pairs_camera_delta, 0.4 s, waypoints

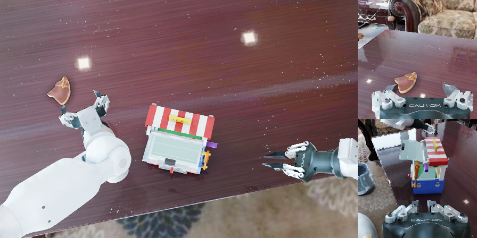R 218 103 997, -74 5 67, 26 -90 35, 19. L -280 -58 1132, -41 -49 77, 88 -44 19, 91. Camera 1148, 0 -36 -93

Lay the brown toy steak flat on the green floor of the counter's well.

R: position x=+0 y=+0 z=+0 grip=+1 | L: position x=-72 y=-15 z=+97 rotation rx=+2.6 ry=-3.9 rz=-7.7 grip=+1
